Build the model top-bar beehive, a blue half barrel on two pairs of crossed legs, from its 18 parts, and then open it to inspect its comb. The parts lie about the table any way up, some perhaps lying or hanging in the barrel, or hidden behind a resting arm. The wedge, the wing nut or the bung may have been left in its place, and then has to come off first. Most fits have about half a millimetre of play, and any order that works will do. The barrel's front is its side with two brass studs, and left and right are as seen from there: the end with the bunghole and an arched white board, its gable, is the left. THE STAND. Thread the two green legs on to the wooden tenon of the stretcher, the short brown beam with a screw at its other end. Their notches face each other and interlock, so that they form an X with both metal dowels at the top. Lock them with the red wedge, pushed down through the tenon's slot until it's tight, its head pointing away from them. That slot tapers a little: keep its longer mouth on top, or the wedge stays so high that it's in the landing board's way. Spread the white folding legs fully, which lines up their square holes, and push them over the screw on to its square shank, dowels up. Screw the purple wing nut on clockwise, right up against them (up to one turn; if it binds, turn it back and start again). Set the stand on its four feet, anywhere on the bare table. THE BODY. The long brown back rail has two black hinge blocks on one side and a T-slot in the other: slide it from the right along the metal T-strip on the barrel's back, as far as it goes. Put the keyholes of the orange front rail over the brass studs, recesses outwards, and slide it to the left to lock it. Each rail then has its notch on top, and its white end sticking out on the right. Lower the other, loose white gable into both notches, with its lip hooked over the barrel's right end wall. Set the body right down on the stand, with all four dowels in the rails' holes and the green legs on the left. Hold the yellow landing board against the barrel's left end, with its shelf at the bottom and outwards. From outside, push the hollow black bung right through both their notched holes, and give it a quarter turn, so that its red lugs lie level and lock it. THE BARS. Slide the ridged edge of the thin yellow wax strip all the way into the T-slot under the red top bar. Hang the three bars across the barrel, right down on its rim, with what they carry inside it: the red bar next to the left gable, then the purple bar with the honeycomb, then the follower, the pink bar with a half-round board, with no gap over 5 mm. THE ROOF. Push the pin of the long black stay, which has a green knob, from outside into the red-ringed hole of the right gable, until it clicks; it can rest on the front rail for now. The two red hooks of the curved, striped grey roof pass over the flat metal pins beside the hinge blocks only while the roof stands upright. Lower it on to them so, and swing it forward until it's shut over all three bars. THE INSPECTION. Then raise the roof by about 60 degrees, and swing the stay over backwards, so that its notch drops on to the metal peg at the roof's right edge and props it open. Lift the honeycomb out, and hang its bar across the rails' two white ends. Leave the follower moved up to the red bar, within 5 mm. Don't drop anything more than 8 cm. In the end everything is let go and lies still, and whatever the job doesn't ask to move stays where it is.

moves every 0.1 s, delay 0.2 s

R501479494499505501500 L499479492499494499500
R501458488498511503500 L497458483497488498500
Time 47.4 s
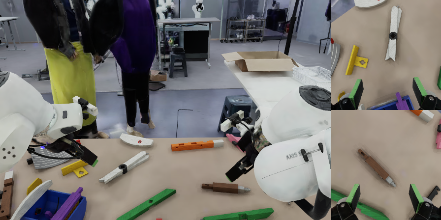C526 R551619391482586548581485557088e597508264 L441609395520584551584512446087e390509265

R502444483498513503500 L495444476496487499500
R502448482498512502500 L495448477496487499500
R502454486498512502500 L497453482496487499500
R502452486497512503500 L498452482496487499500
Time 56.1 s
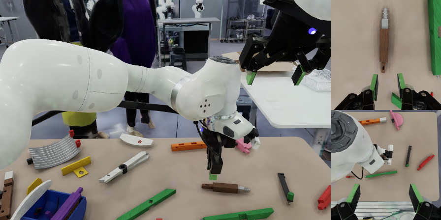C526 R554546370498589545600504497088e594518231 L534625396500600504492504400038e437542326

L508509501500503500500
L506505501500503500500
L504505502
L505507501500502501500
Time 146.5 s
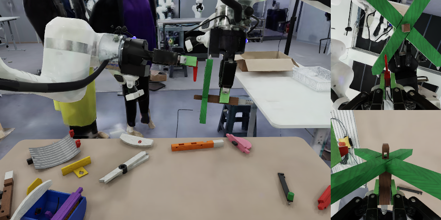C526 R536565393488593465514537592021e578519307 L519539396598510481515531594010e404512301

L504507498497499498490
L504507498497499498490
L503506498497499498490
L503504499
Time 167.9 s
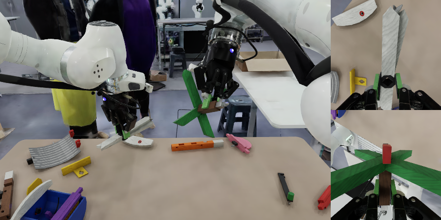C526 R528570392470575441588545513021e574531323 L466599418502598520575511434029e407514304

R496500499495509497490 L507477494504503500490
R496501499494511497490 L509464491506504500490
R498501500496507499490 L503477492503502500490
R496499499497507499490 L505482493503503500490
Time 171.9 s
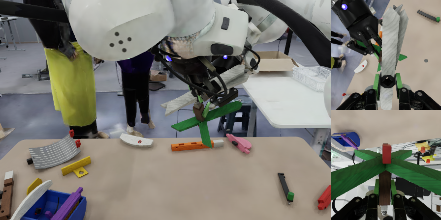C526 R521573391449565444582518446021e576525316 L519552375522576561549546426029e403508276

L502502502
hold
hold
hold
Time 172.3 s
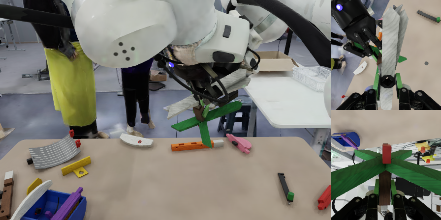C526 R521573391449565444582518446021e576525316 L520554376522576561548546425029e403508277

hold
hold
L496500504501500500490
L493501506
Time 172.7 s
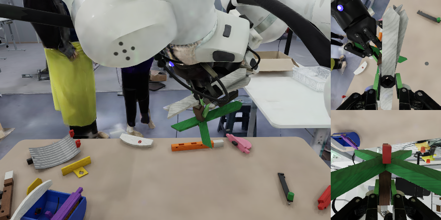C526 R521573391449566444582518446021e576525316 L520554376522576561548546426029e403508277

L492502507
L494501504501500499490
L498503504
L500505504
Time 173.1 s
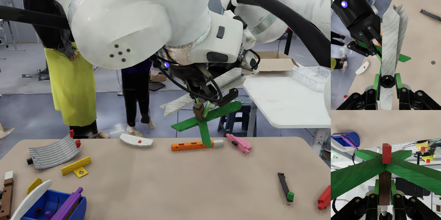C526 R521573391449566444582518446021e576525316 L517554379522575562549547426029e403508277

L501507504
L502505504
L501502502
hold
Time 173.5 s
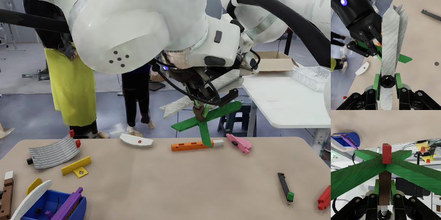C526 R521573391449566444582518446021e576525316 L517556380522575563549547427029e403508277

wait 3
L500501501
L501503502
L501504503
L501505503
L501504503500501500490
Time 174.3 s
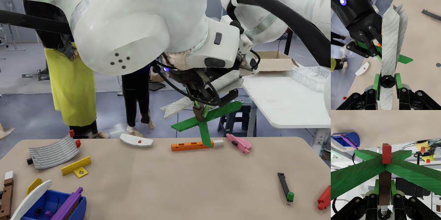C526 R521573391449566444582518446021e576525316 L518557381522575563549547427029e404508278

L501504503
L501504504
L501504504
L501502502
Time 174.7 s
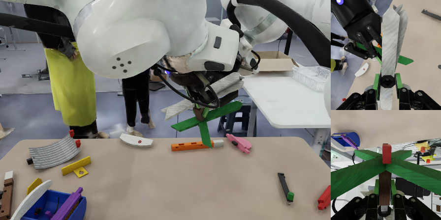C526 R521573391449566444582518446021e576525316 L518559382523575562548547426029e404508279

hold
hold
hold
hold
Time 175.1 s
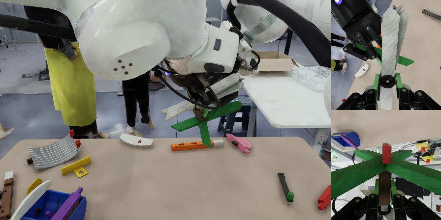C526 R521573391449566444582518446021e576525316 L518559383523575562548547426029e404508280

L501503502499500500490
L501505503
L501504503
L501503502
L501502502
L501502502
hold
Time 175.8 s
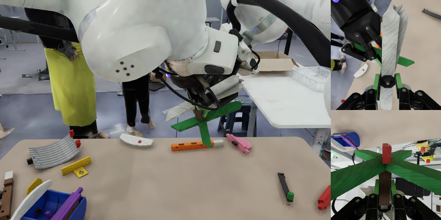C526 R521573391449566444582518446021e576525316 L519561384523575562548546426029e405509281

hold
hold
L500500500498495497490
L500499500497490493490
L500499500496489492490
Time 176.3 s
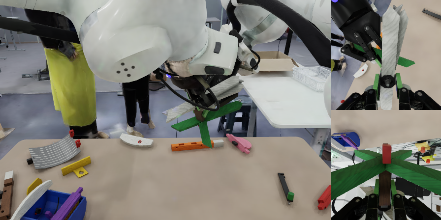C526 R521573391449566444582518446021e576525316 L519561384523575562551545427029e405509281

L500500500497489491490
L499500500497488491490
L499500500497489491490
L499500500496489491490
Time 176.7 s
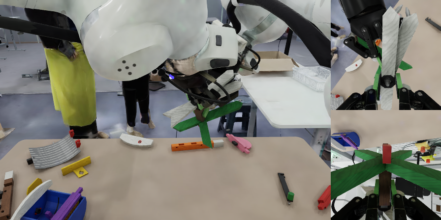C526 R521572391449565444582518446021e576525316 L519561384522576562568533435029e405509281

L499500500496489491490
L499500499497489491490
L499500499497489491490
L499500499497489491490
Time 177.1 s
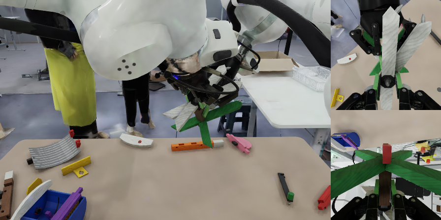C526 R521573392449566444582518446021e576525316 L519561384522576561582520446029e405509281

L500500500496489491490
L500500500496489491490
L500500500497489491490
L499500500497489492490
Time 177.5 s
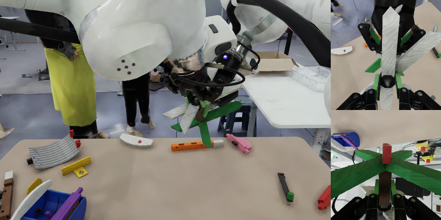C526 R521573391449566444582518446021e576525316 L519561384522576561591506460029e405509281

L499500500497489492490
L499500500497489491490
L499500500496489491490
L499500500496489491490
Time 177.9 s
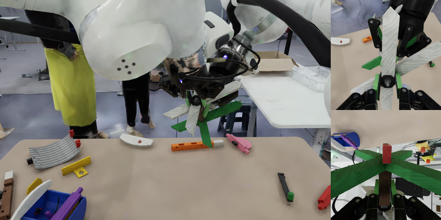C526 R521573391449566444582518446021e576525316 L519561384521576561597492476029e405509281

L499500500497489491490
L499500500497489491490
L499500500497489491490
L499500500497489491490
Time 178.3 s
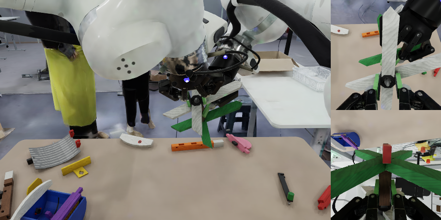C526 R521573391449566444582518446021e576525316 L519561384522577560597478493029e405509281

L499500500497489492490
L499500500498494495490
hold
hold
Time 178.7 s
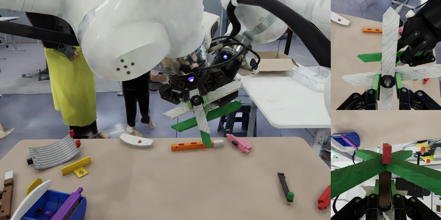C526 R521573391449565444582518446021e576525316 L519561384522577560594468507029e405509280

hold
L500502502501501502490
L500504503501502503490
L501506504501502504490
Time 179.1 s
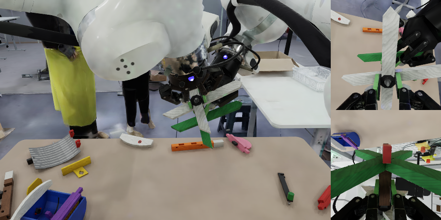C526 R521573391449565444582518446021e576525316 L519561384522577560595468506029e406509281

L501505504
L501504503
L501502501
L500501501
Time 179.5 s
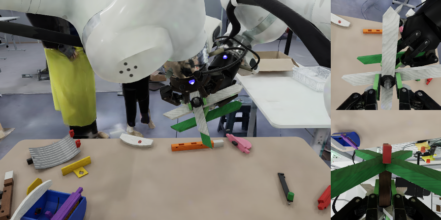C526 R521573391449565444582518446021e576525316 L519563386520577561596471504029e406509282

hold
hold
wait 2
L500501501500500500514
L500501501500500500512
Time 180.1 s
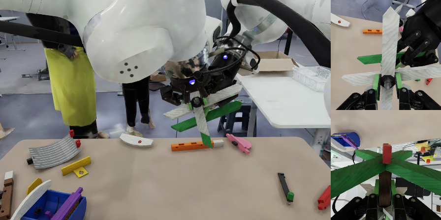C526 R521573392449566444582518446021e576525316 L519563386520577561596471504029e406509282

L500501501500500500512
L501501500500500500505
hold
hold
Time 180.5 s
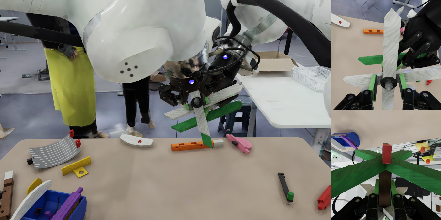C526 R521573391449566444582518446021e576525316 L519563386520577561596472504041e406509282

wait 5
L500500499
L500500499
L498494494
L497488490
L494483487
R502502500 L493483487
